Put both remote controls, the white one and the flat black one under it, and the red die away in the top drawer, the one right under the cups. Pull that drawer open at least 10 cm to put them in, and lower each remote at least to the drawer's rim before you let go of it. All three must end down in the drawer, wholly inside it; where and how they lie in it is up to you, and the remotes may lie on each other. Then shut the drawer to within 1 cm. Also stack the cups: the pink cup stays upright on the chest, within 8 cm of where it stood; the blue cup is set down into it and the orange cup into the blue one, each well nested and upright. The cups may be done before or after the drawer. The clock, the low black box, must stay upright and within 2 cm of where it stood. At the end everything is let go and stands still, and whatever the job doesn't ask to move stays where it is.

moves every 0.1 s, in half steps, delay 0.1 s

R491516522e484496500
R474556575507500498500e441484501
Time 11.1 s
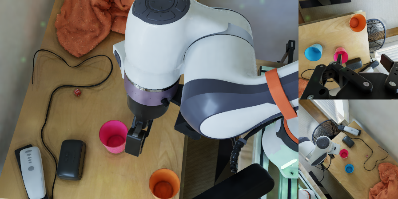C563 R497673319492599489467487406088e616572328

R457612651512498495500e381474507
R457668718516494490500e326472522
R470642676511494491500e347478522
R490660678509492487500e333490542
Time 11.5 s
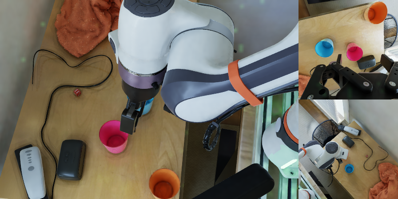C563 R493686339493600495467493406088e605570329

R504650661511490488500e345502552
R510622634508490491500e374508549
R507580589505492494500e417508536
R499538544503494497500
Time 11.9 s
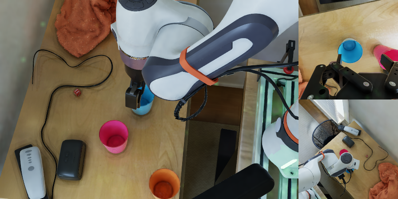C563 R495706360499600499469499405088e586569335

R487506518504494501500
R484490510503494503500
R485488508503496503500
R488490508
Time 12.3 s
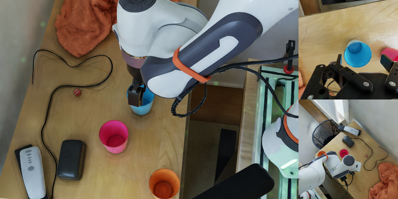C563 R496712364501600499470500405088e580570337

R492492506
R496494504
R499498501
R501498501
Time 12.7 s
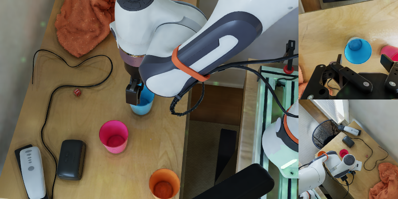C563 R494711365500600500471500404088e580570337

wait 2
R501520501
R500540503
R500560503
R500578503
R503580503
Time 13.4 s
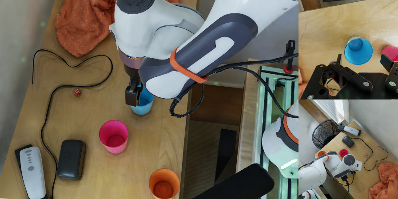C563 R494713365500600500472500404088e578570338

R503574503
R503552503
R501532501
R500516503
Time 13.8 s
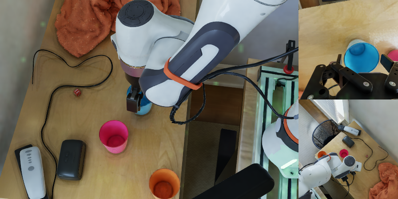C563 R494723365501600500472500404088e569572341

R499508501
R499506501
R499506501
R500506503
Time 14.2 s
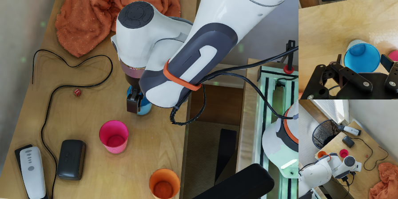C563 R494724365500600500472500404088e568573342

R501506501
R501506501
R501504499
hold
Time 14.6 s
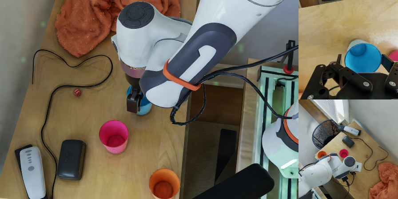C563 R494724366500600500472500404088e568573342

hold
hold
hold
R500498500500500500465
R500498500500500500465
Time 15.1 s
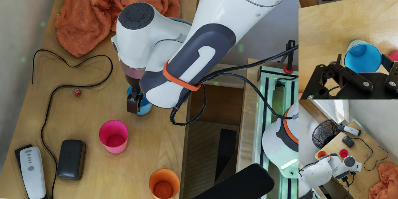C563 R494725366500600500472500404088e567573342

R500498500500500500468
R500498500500500500475
R500498500500500500476
R500498500500500500476
R500474500
R499450499
R492404485500506500490
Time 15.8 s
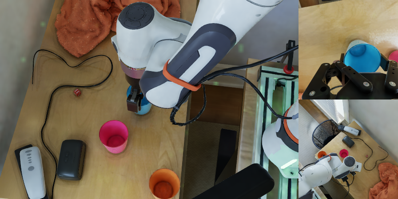C563 R494724366500600500472500404077e569573341

R488362471500512500490
R478334449500520500490
R471324430500526500490
R458354399497534500490
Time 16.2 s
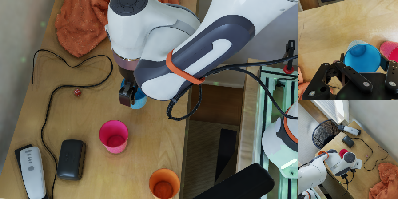C563 R490708363500600501465501406077e578570337

R445392374496540499490
R445458372494538498490
R446510380493534496490
R459538408491524495490
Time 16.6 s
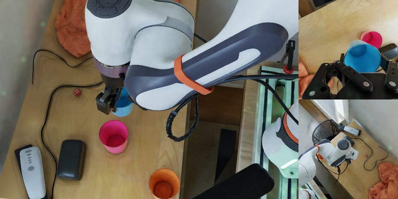C563 R482692347497600504449502414077e587569331

R465548434491518495490
R471536461493512496490
R477522477494506498490
R482508484
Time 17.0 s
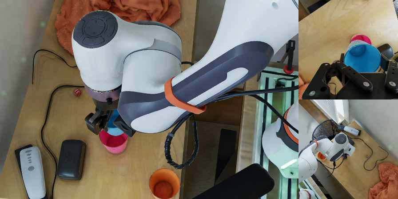C563 R479698339500600502441501419077e581569332

R488502487
R489498488
R491500486
R492500488
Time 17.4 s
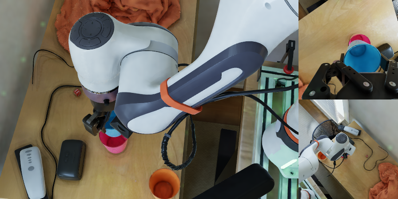C563 R478698338500600502441501420077e579570332

R495502490
R497502495
hold
hold
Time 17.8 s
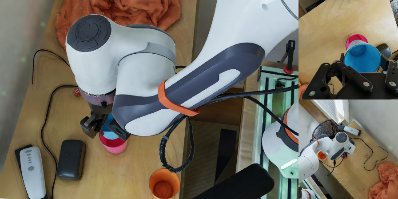C563 R477699337500600501441501419077e578570332

hold
R504498501
R504498501
R503498500
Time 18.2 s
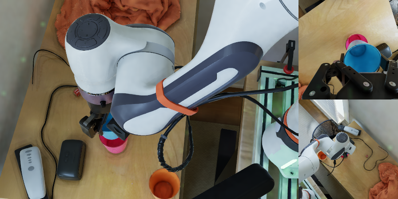C563 R477699337500600500440500420077e577570333

R503498500
R504498501
R504498501
R503518500
R503536500
R504560498
R501580499
R499578499
R499570501
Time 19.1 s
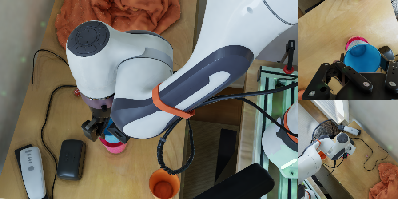C563 R477705336501600499440500420077e574571334

R497554503
R498542506504500504490
R498528506504500504490
R498518506504502504490
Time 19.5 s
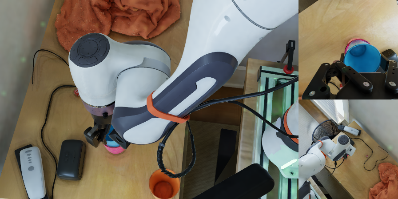C563 R477713336502600498441500419077e568572335

R498512506505502507514
R498508506505502507511
R499508504506502505511
R500508506504502504505
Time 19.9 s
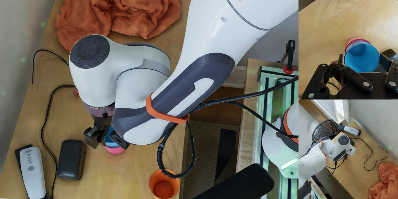C563 R477713336502600498441500419086e567573336

R503508503
R503506503
R501504501
hold
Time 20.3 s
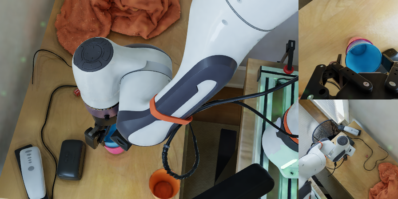C563 R477714336500600500440500420088e567573336

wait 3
R503474497
R505450494
R531436468493512493500
R557426441482524484500
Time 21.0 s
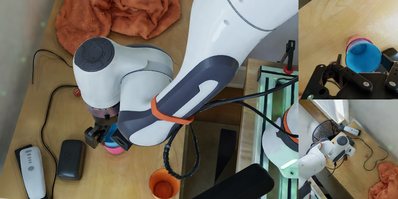C563 R477713336500600500440500420088e568572335

R589446408472536478500
R609468385464544474500
R625492376463548473500
R632506374463550470500
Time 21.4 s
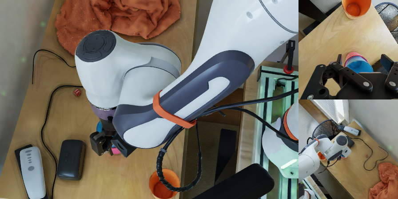C563 R485707327507599489428497430088e575571333

R623506385466546472500
R611502395467542474500
R586494418475534480500
R567490436481526486500
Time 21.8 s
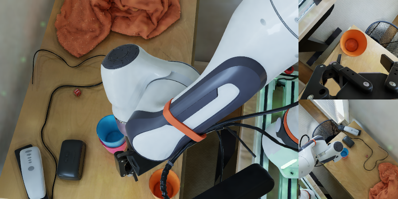C563 R504711308517593467412499452088e580570330

R543484458487516491500
R525480472490510496500
R514478478493506499500
R509478481493504499500
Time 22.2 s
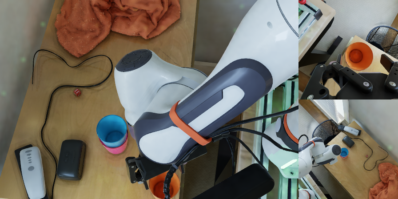C563 R509712304518590461409501459088e582569330

R510478482493502499500
R510480482493502499500
R508482485
R505488491
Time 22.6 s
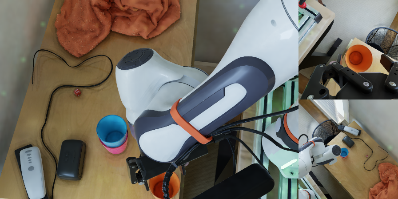C563 R510711302518589459408501461088e583569330

R504494496
hold
hold
hold
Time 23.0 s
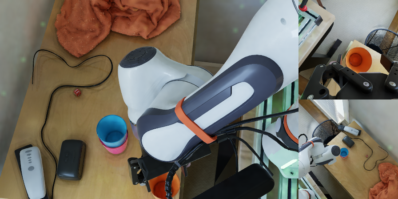C563 R511709301518589458408500461088e586569329

hold
hold
hold
hold
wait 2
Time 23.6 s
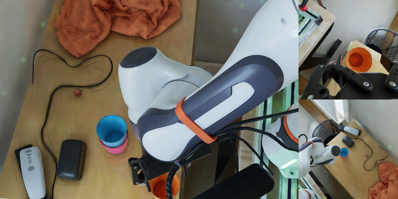C563 R511709301518589458408500460088e586569329

hold
R499522499
R500544497
R499564499
R497578500
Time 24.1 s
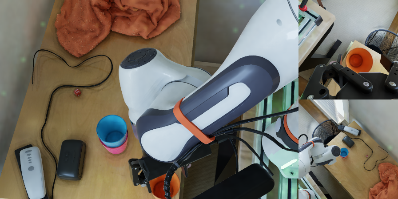C563 R511711301518589457408500460088e583569329

R496576499
R496568499
R493548499
R489528498
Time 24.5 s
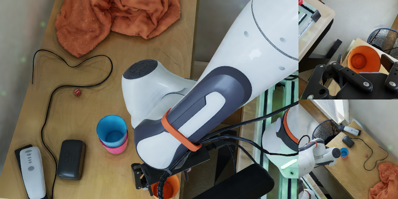C563 R512720301518588457408500460088e575571330

R497524503
R502524504
R502524504
R502524504
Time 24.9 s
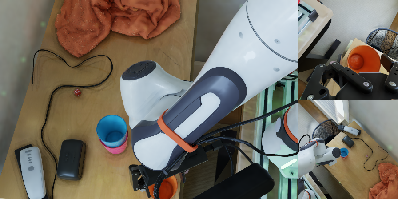C563 R510721300518588457408499460088e573571331

R503522505
R504520504
R506520505
R504516504
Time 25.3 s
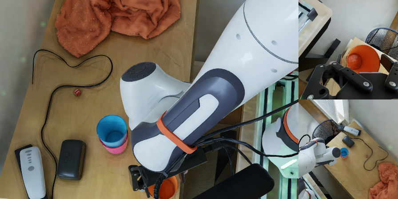C563 R510721300517589457408499460088e573571331

R500508503
R494496500
R493490499
R493488499
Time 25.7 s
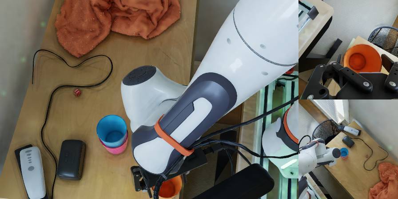C563 R512725301519589458408501461088e569572331

R493488499
R494490500
R497490500
R501494501
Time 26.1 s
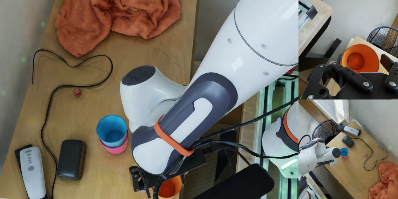C563 R511724301518589458408500461088e570572331

R503496500
R504498501
R506500500
R506500500
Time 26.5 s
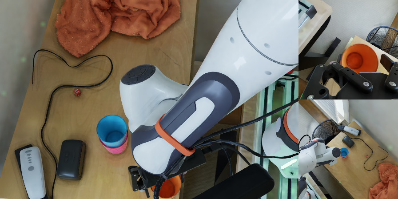C563 R510724301517589458408499460088e570572331

R506498500500500497465
R506498500500500497465
R506498500501500499468
R503498500501502499476
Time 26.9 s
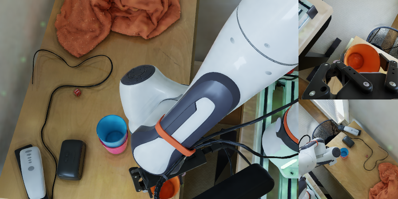C563 R510724301518589458409500460077e570572331

R503500500500502500476
R503500500500500500476
R499474504
R498450506
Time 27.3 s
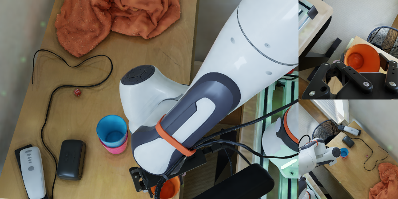C563 R511724301518589459408500460077e571572331

R476406524
R457372542
R439346561
R429334565
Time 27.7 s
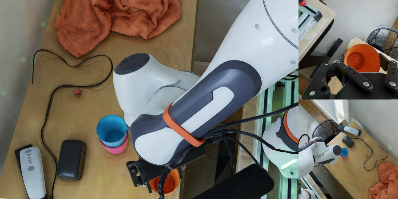C563 R509712303520589459409502459077e580570330

R420342576
R411354579
R394394596
R376428607
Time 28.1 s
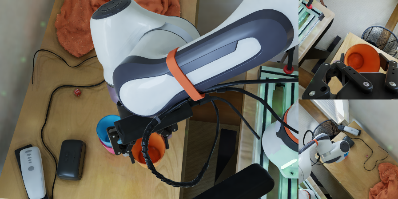C563 R499688315517590460408500460077e590569330

R376480604
R377520597494500495490
R405554565494498495490
R430568540494494495490
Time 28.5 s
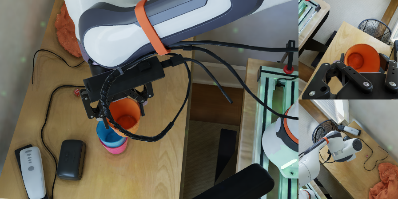C563 R486680329515591461407499463077e583569334

R453556520494494498490
R461538511496494502490
R464520511497494503490
R467512511498494506490
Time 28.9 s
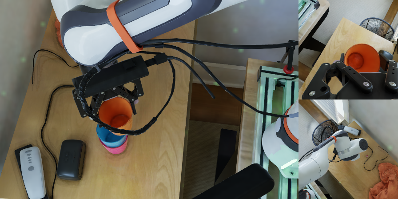C563 R482687332519589459407503462077e574571337

R468512509498496506490
R471514509498496506490
R475514507
R482514505
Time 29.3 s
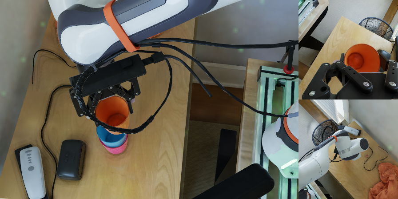C563 R481686332518589459408501461077e573571338

R489508504
R493504502
R499498499
R500494497
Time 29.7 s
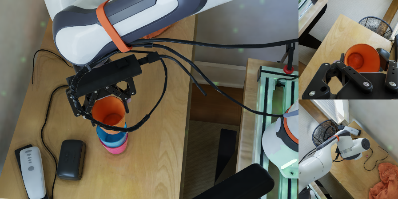C563 R478689333518589459408500460077e570572339

R501494496
R504494496
R504496496
R504496496
R505496497
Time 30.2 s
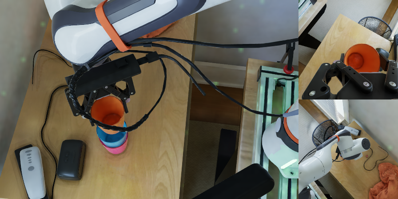C563 R478689333518589459408500460077e569572339

R505496497
R506496500
R507498498
R507500498
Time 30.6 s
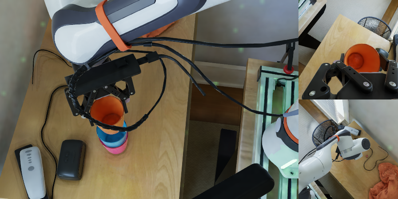C563 R477688333518589458408500460077e570572339

R507500498
R507502498
R506502500
R504502498
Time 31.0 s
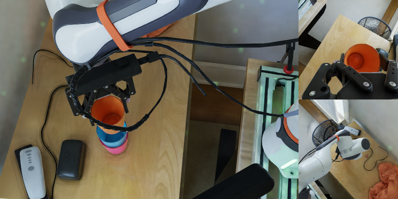C563 R478688333517589459408500460077e570572338

hold
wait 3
R497518500
R497538500
R497562500
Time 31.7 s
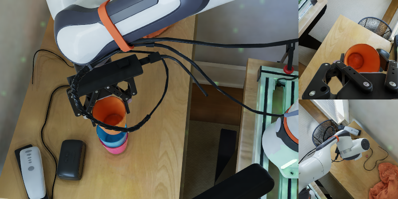C563 R479689333518589458408500461077e570572338

R494580500
R493578499
R489570498
R486556498
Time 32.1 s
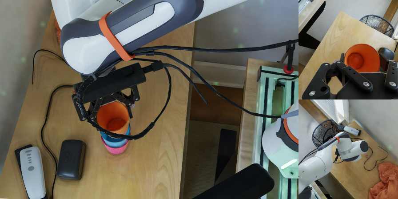C563 R480697333517589459408500461077e568573339

R486546498
R486534498
R489524498
R489518498500498500514
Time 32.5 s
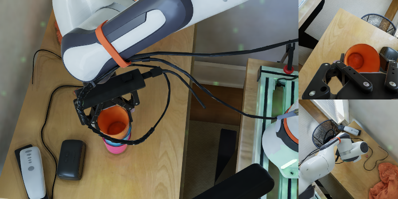C563 R480702333518589458408500461077e564574340

R490518499500498500512
R490518499500498500512
R490516499500498500505
R490514499
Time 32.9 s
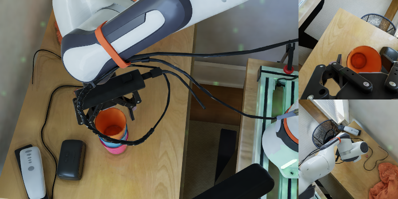C563 R479702333518589458408500461088e564574340

R490510499
R490504499
R492498501
R493496502
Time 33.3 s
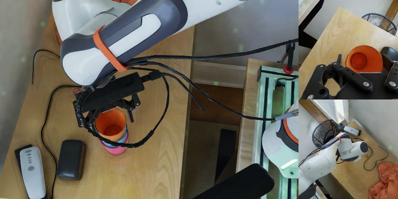C563 R479704333518589459408500461088e562575341

R496496502
hold
hold
hold
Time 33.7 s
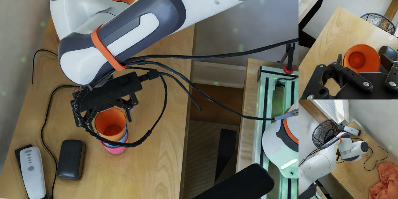C563 R478704333517589459408500461088e562575341

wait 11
R502472504
R502444504
R522416533503506505495
R545394561508512512495
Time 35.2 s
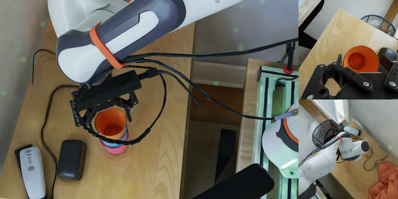C563 R478703332519589458408500460088e562575341

R581428601516522522488
R611472625520528528491
R635518635522530533485
R642550636523532534492
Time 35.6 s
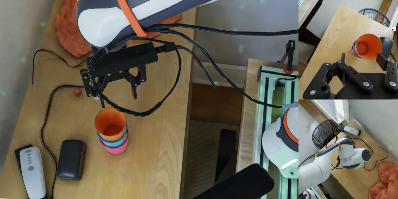C563 R482691345509591460406495467074e575571339

R640560632522532535486
R633560628521532537492
R627556625521532537486
R623554627522532538491
